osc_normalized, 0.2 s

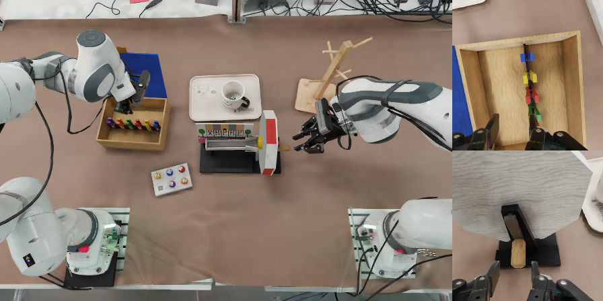R 298 -216 135, -12 67 -73, 98 -2 -18, 40. L 438 398 149, -2 5 -100, -98 18 3, 37. Camera -43 27 1046, 32 1 -95, 0 -100 -1

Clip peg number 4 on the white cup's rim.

[0.000, 0.000, 0.000, 0.000, 0.000, 0.000, 0.06, -0.029, 0.087, -0.033, 0.001, 0.001, 0.081, 0.12]
